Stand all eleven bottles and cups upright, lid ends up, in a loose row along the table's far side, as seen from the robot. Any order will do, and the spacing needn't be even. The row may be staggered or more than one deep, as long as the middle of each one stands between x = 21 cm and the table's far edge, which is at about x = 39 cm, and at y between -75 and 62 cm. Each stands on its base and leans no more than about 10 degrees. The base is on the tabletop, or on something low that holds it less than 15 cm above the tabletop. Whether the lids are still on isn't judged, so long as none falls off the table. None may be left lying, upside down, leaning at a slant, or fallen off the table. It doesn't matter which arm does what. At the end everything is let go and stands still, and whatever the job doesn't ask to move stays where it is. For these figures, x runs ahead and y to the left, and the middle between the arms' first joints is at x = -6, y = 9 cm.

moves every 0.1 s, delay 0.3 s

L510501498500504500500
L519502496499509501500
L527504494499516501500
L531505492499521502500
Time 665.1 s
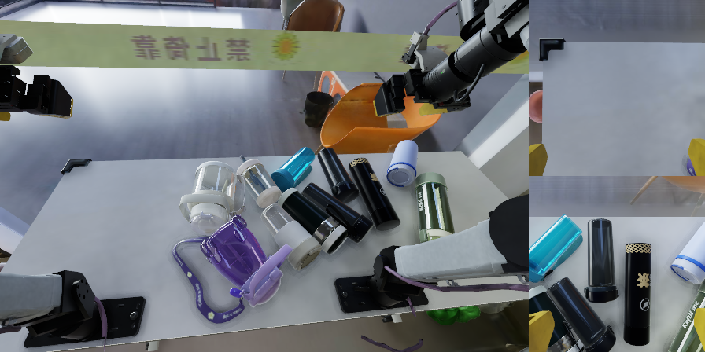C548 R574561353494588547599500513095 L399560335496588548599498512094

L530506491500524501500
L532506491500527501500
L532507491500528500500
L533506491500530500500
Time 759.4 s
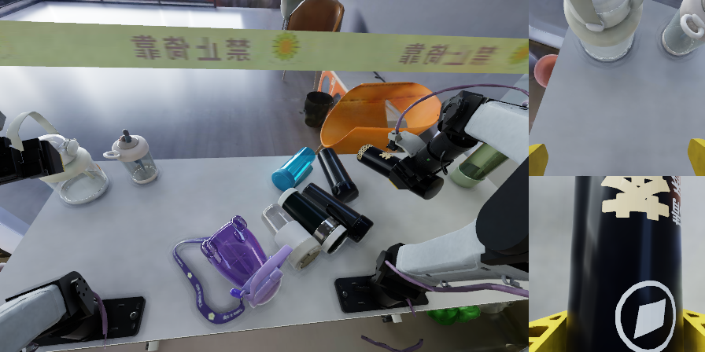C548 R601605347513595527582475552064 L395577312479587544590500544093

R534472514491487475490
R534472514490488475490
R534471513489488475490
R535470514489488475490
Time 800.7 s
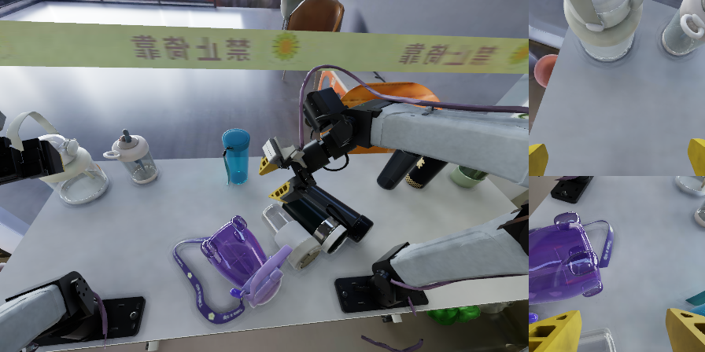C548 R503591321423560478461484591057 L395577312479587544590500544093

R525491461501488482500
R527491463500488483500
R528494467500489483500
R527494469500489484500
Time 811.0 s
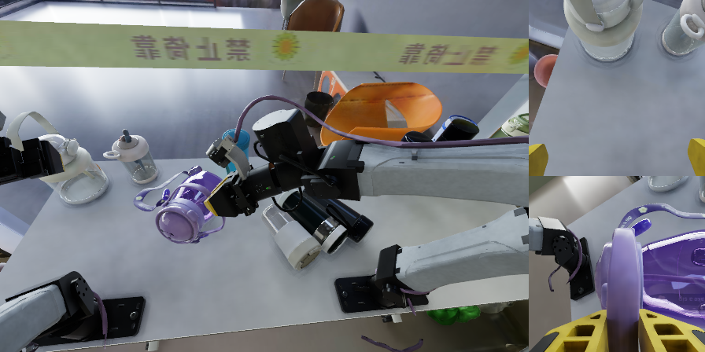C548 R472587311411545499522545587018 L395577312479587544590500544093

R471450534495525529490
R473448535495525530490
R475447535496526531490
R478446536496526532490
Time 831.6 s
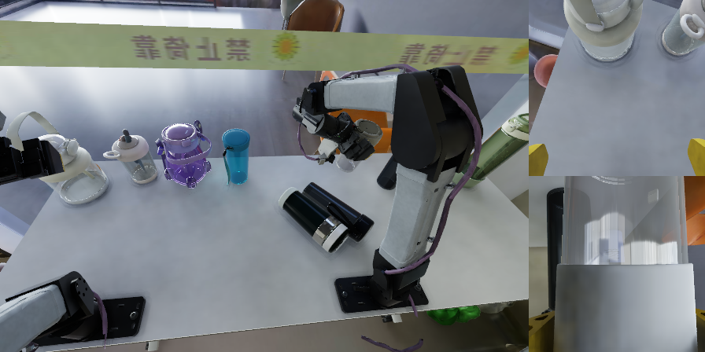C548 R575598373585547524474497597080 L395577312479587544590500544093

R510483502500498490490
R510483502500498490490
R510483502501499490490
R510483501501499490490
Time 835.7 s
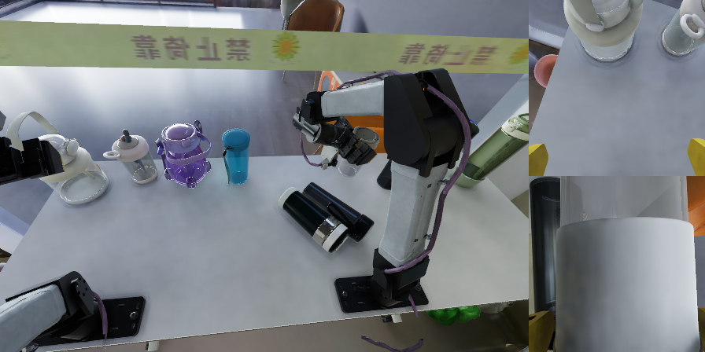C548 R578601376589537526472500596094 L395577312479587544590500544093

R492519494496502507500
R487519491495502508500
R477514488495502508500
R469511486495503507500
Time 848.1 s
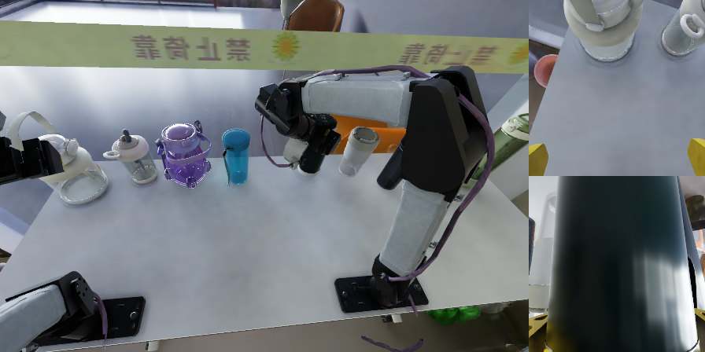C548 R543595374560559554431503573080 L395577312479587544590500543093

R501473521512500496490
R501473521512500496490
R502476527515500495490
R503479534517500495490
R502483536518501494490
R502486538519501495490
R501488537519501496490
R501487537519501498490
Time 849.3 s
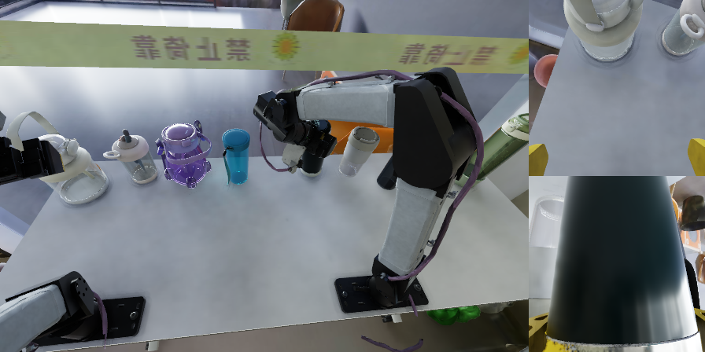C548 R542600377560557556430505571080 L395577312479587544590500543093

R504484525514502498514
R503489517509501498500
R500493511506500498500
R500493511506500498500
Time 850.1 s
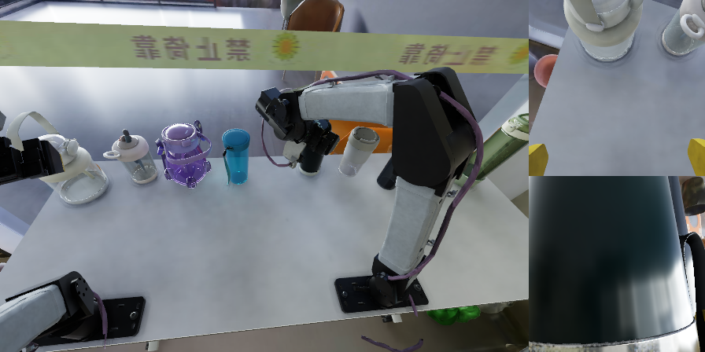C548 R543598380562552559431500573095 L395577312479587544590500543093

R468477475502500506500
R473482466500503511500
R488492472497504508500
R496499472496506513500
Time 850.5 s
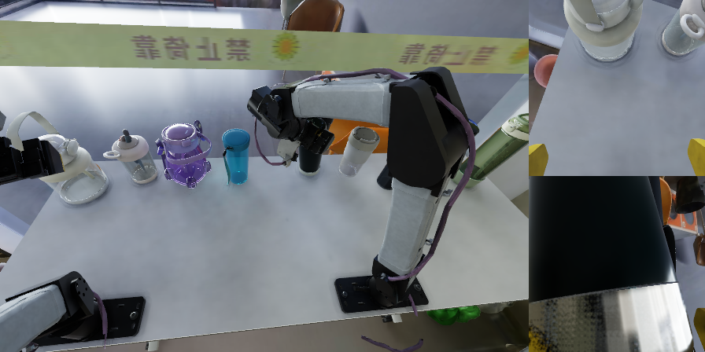C548 R535593378559552562430494571095 L395577312479587544590500543093

R499502472495508519500
R500503468495509524500
R499504464495509526500
R501507463494511527500
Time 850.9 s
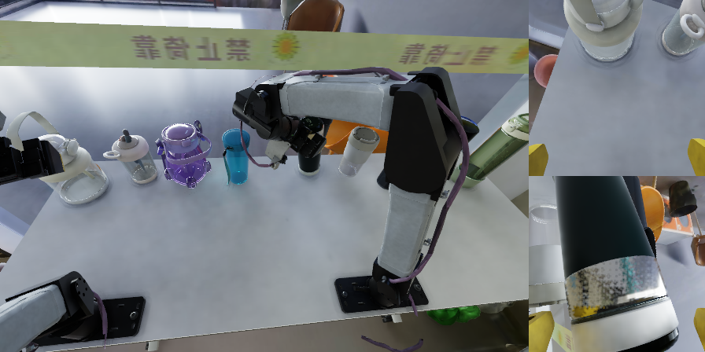C548 R531592371556558559434488574095 L395577312479587544590500543093

R502510463493512527500
R504511464492513526500
R506510465492514526500
R509509467493515526500
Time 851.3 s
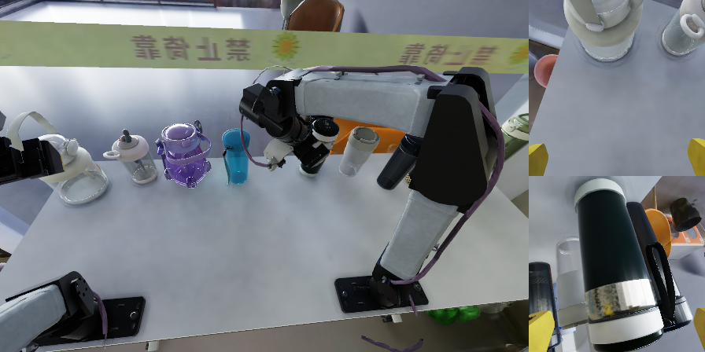C548 R532593361545572553446474580095 L395577312479587544590500543093

R512508469493516526500
R515507472494517526500
R515506474494518526500
R515506475495518526500
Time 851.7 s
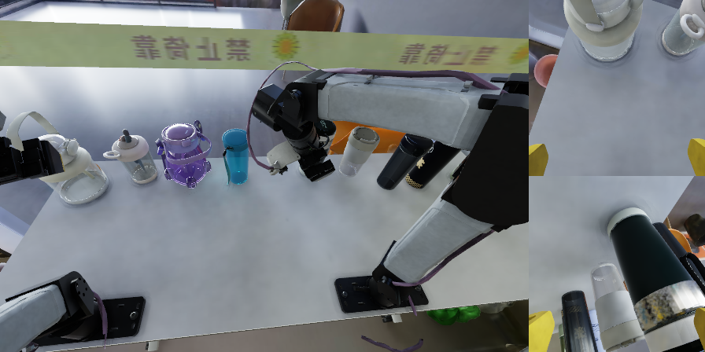C548 R535596351534583544464469588095 L395577312479587544590500543093

R515506476495518525500
R515506476495518525490
R514506477495518524490
R512505478495518524495
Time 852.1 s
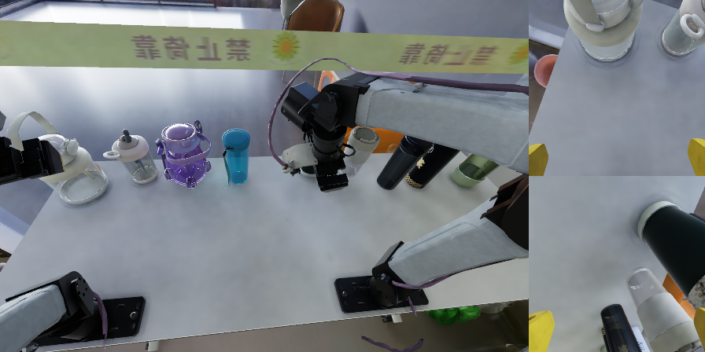C548 R544598344523591535488467594095 L395577312479587544590500543093

R511505479495518524500
R509505480495518524500
R507505480495518524500
R504504481495517524500
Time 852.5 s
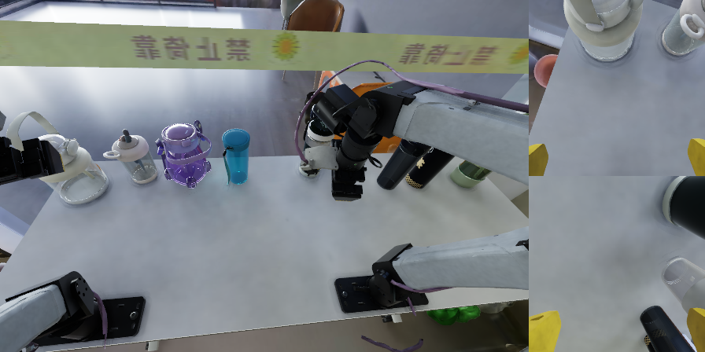C548 R552600337512595529514470594085 L395577312479587544590500543093

R502503481496517524500
R497501486497511519500
R495501486497511519500
R494501487497511519500
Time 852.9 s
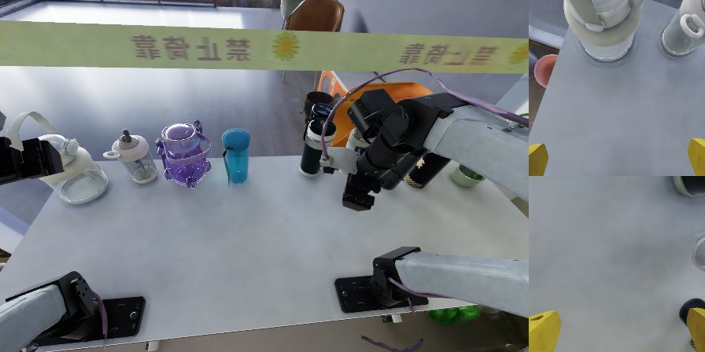C548 R558601331499597525540478589085 L395577312479587544590500543093

R496501488497511517500
R495500489498511518500
R493500490499511519500
R493500491499510517500
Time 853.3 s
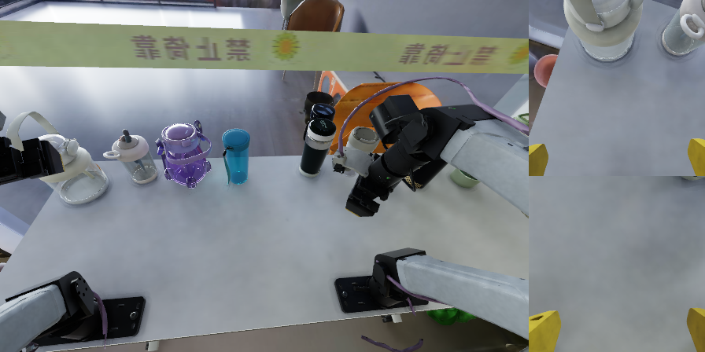C548 R560602328490596525554485583085 L395577312479587544590500543093

R491501495500508516500
R489503498500506514500
R490506499500506514500
R490502502502504512500
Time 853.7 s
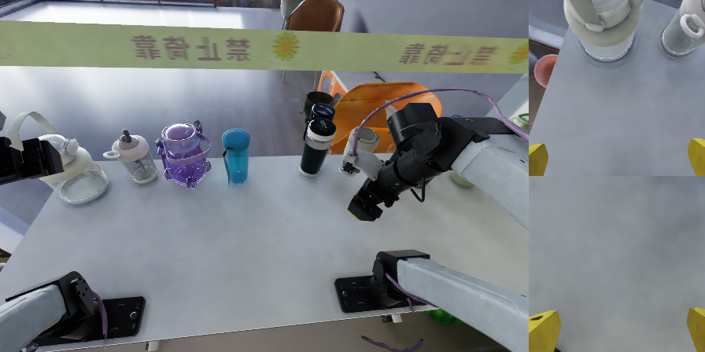C548 R561603326481595526565492575085 L395577312479587544590500543093

R490498504503502509500
R490495505503500507500
R491495504503499506500
R492496503502499506500
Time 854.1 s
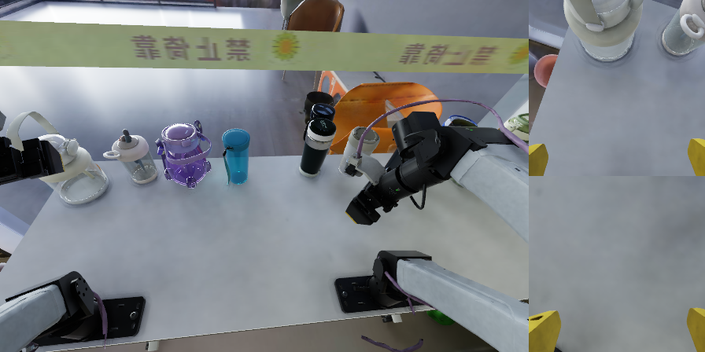C548 R561606324477594526570498571085 L395577312479587544590500543093

R492496503502499506500
R492496503502499506500
R492496503502499505500
R492496503502499505500
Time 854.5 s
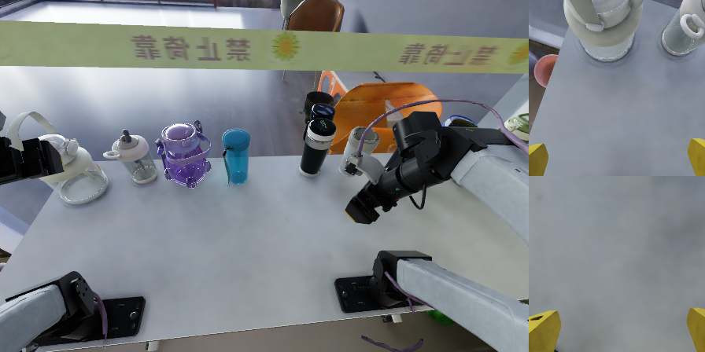C548 R560606325476594526571498571085 L395577312479587544590500543093

R493496503502499505500
R493496503502499505500
R493496503502499505500
R493496503502499505500
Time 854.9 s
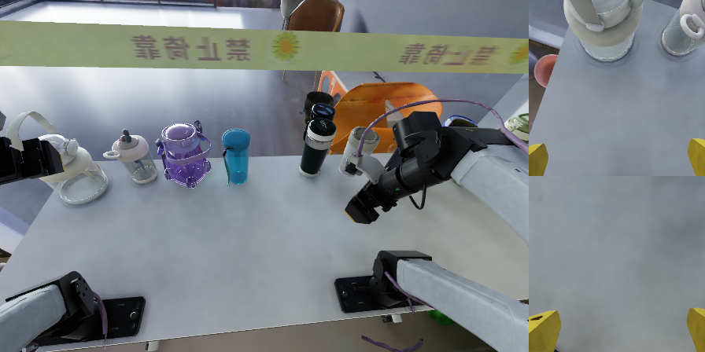C548 R560606325476593526571499571085 L395577312479587544590500543093

R493496503503499505500
R493496503503499505500
R493496503502498505500
R493496502502499505500
R492497502502498505500
R493496502502498505500
R493496502502499505500
R492496502502498505500
R493497502502498505500
R493496502502498505500
R493497502502499505500
R492497502502499505500
R492497502502498505500
R492488508503501505509
R493479514505504506509
R490470528508509507505
R488464539512513508500
R485464548513517510500
R485463552514519511500
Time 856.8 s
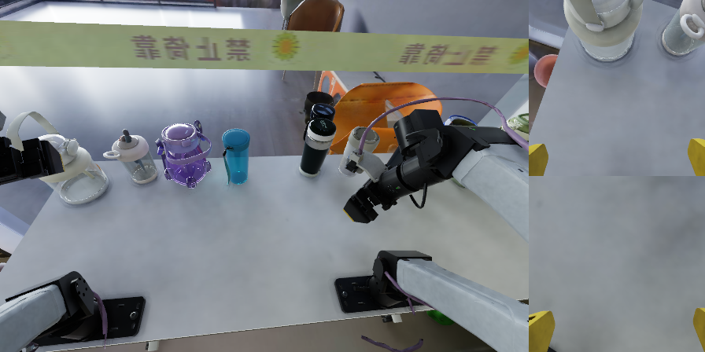C548 R560602327476592530574498567094 L395577312479587544590500543093

R484456556516521511500
R483450558518521511500
R484448560519522511500
R485447560519523510500
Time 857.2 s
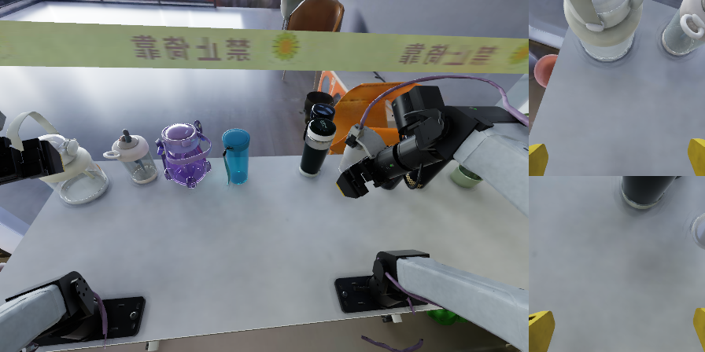C548 R557595339476588541584497554094 L395577312479587544590500543093

R487455558518523509500
R488462554516521508500
R491470544514518507500
R492473540513515506500
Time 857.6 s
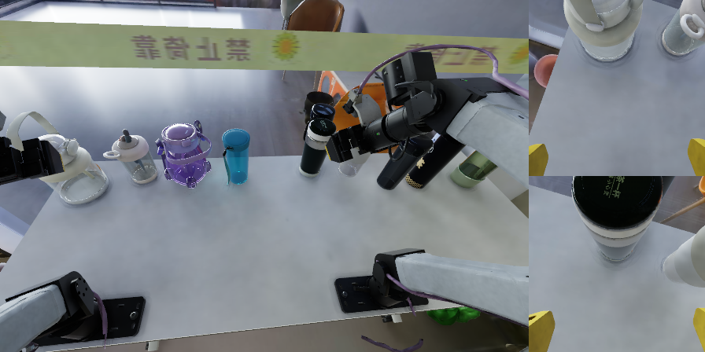C548 R552583355481581556593497536094 L395577312479587544590500543093

R492475535513513506500
R491476533512510505500
R491477529512508505500
R492478523511506505500
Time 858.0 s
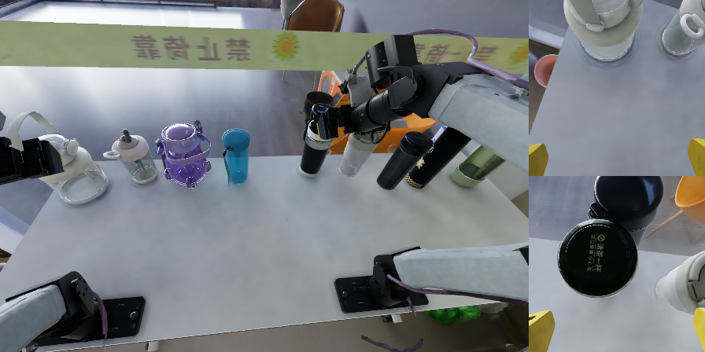C548 R551580365490576564598497520094 L395577312479587544590500543093

R493479521510504505500
R493480520509503504500
R492481521508502504500
R492482520508501504500
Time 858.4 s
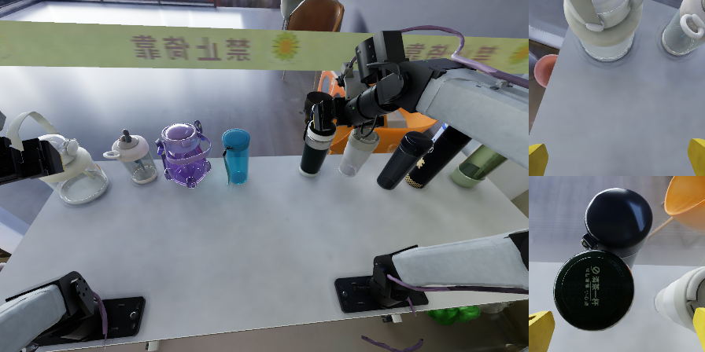C548 R550579370494574567599497513094 L395577312479587544590500543093

R491482519508501504500
R491482518508501504500
R492482516508500504500
R493482513508499504500
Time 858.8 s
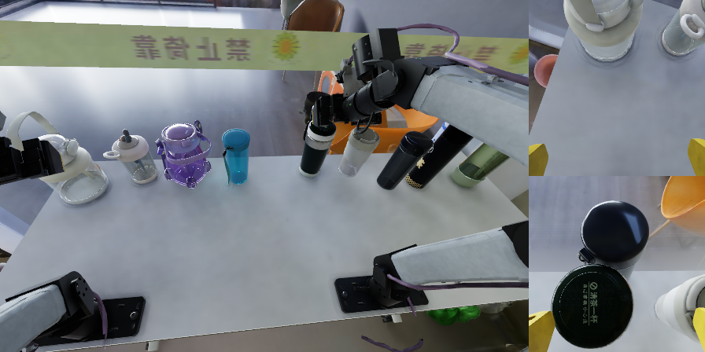C548 R549579373496573568600497510094 L395577312479587544590500543093

R493482511507499503500
R493483511507499503500
R493483510507499503500
R493483510507499503500
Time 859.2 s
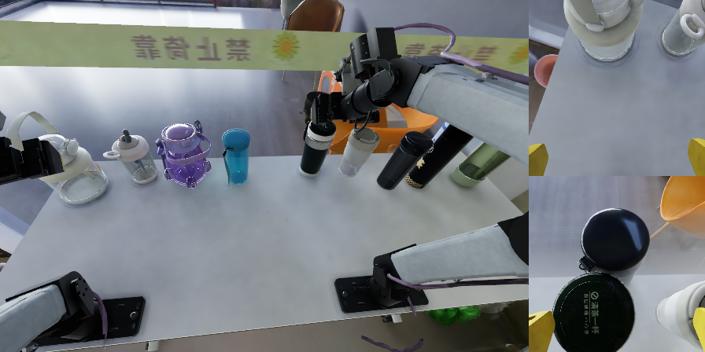C548 R549579374496572569600497509094 L395577312479587544590500543093

R493483510506499503500
R493484510506499504500
R493484510506499504500
R493485509506499503500
R493485509506498503500
R493485509506498503500
R493485509506498503500
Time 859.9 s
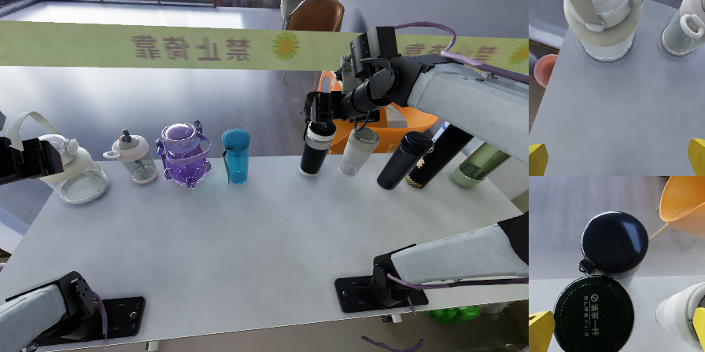C548 R549578375496572570600498508094 L395577312479587544590500543093

R493485509506498503500
R493485509506498503500
R493486508506498503500
R494490506504498502500
R496495503502499502500
R497497502
R497498501
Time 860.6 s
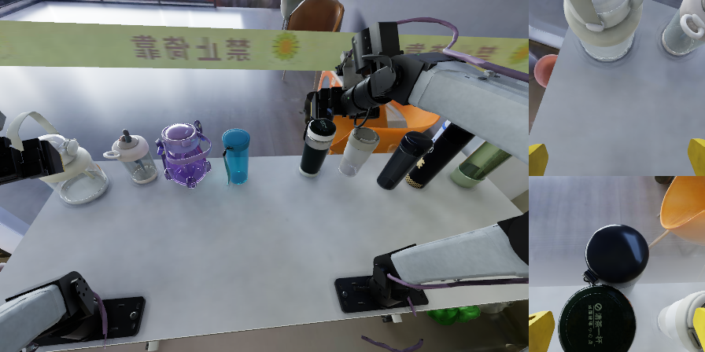C548 R548575376495569573600499508094 L395577312479587544590500543093

R497498501
R497498501
R497498501
R497498501
R497498501
R496507510
R496516519
R496524526
R497525527
R498520520501499500500
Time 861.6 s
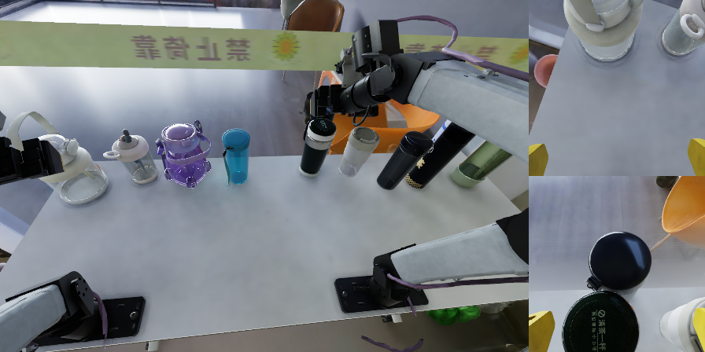C548 R547576379493568573600500509094 L395577312479587544590500543093

R502517517
R503516514
R504516511
R504518509
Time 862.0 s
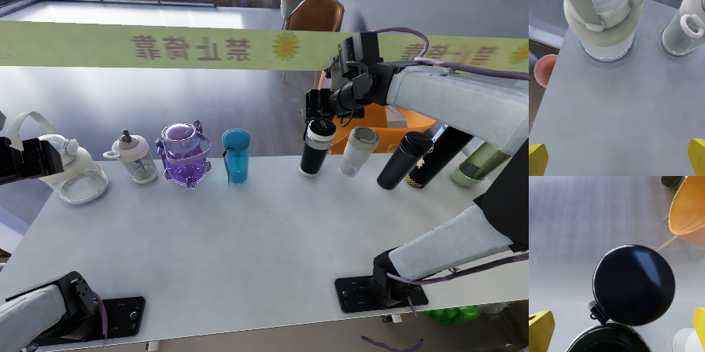C548 R545582387492567573599501510094 L395577312479587544590500543093

R504516507
R505516506
R505516505
R505516505
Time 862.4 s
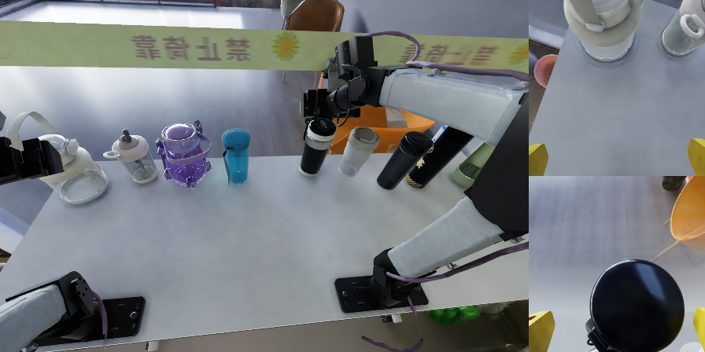C548 R544584390492567574599501510094 L395577312479587544590500543093

R505514503
R505514503
R505513502
R506512501498500499460
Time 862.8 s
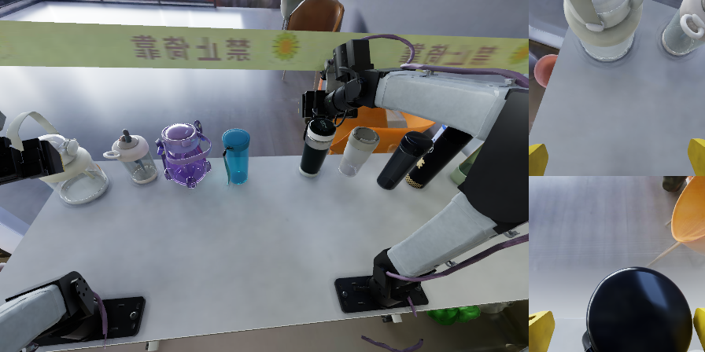C548 R544586392492567574599501510094 L395577312479587544590500543093

R506511500498500499460
R505510498498499499460
R504511498498499499460
R504511498498499499460
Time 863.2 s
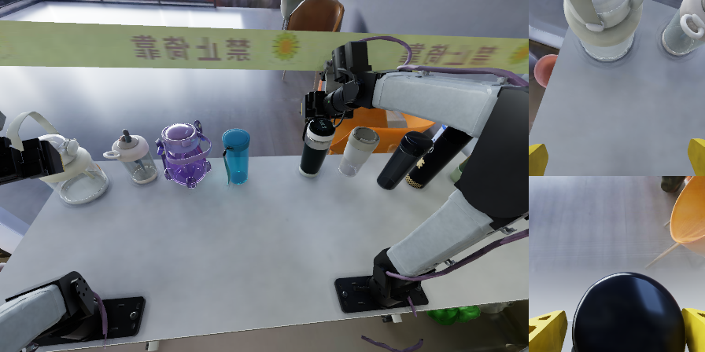C548 R544587394492566575600501510070 L395577312479587544590500543093

R504511498498499499460
R504511498
R504511498
R504511498
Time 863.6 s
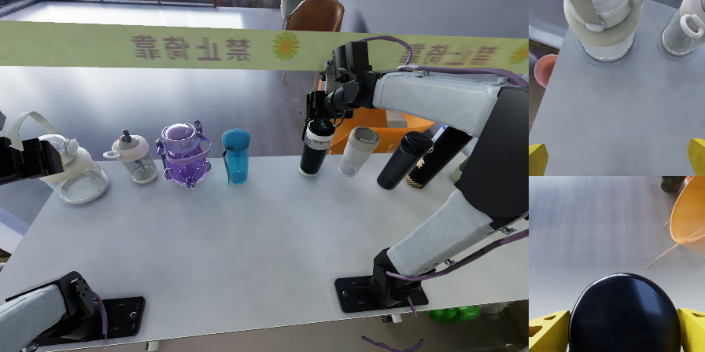C548 R544587394492566575600501510070 L395577312479587544590500543093

R504510498
R504510498
R504511498
R504511498
R504510498
R504496500500500500490
R504481502503500501490
R509471501503500501490
R513461500503500500490
R519447498504500500490
R524436495504500500490
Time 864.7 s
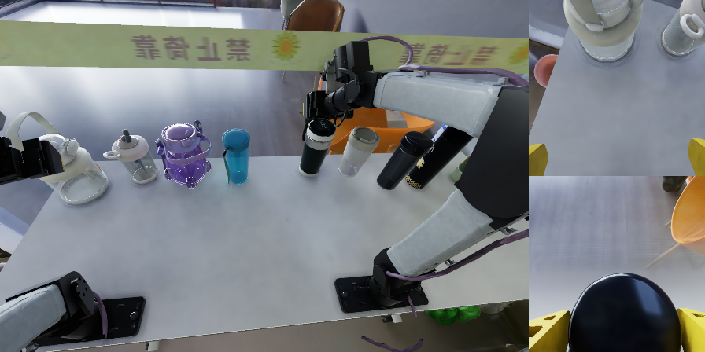C548 R545585394491567574599502511070 L395577312479587544590500543093

R525424492504500500490
R525415489505500500490
R519414485504499499490
R514422482
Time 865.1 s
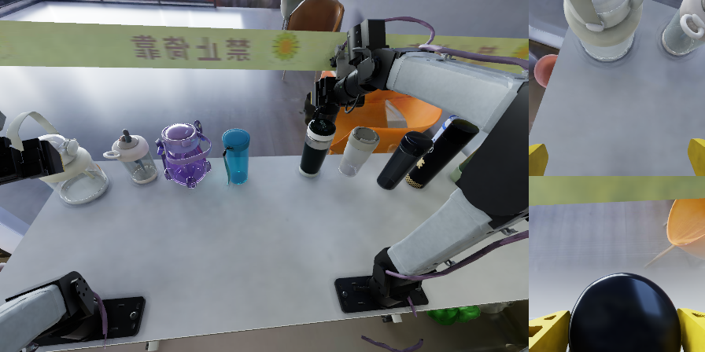C548 R551573394491567574600502510070 L395577312479587544590500543093

R505435479500498499490
R499449478498498499490
R487469476497496499490
R477479474498495499490
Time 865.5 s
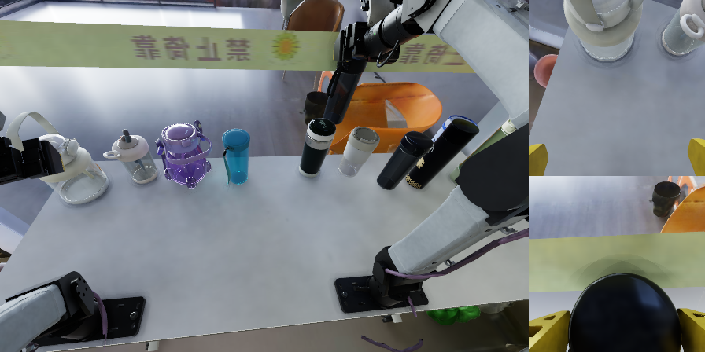C548 R555541393491558581600502510070 L395577312479587544590500543093

R467486472499494499490
R477491480499496499490
R479491482501499500490
R477492482502500500490
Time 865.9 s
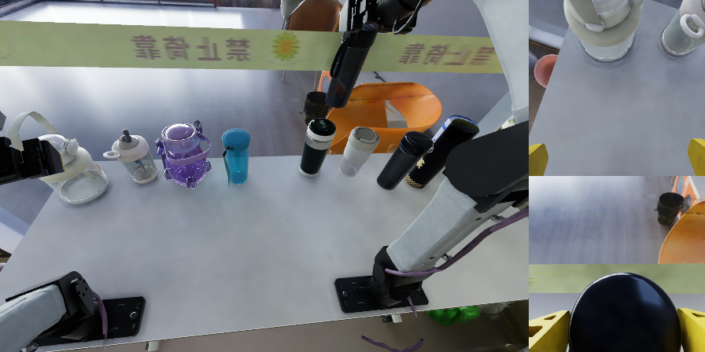C548 R548532387486559580599502517070 L395577312479587544590500543093

R470494480502500500490
R476493482
R480496482501501501490
R480498482501502501490
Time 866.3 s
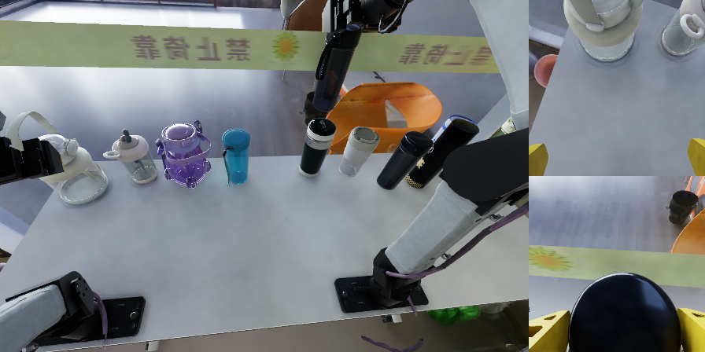C548 R537532382481559578597501523070 L395577312479587544590500543093

R474499480501501500490
R479498482
R483504485500501501490
R485513488498502500490
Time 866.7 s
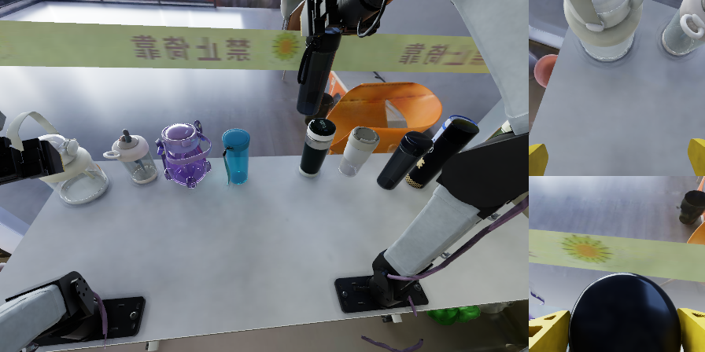C548 R524533377477560576596501528070 L395577312479587544590500543093

R480519487497501499490
R484508488
R490512493502501502490
R496519498503503502490
